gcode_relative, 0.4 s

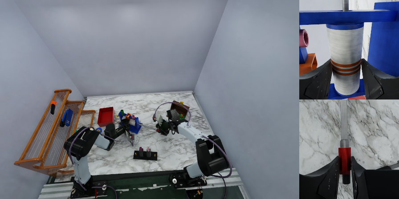R 305 -159 75, 32 63 -71, 90 -44 1, 20. L 414 70 73, 63 -76 -17, -16 8 -98, 50. Camera -111 -68 879, 67 -4 -74, -8 -100 -2

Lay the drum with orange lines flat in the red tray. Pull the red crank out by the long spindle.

T1 G91 G1 X-4.4 Y-9.8 Z0.6 A0.2 B0.0 C0.3 S0.0
T2 G91 G1 X-0.2 Y2.0 Z0.1 A0.3 B-0.2 C0.2 S7.8
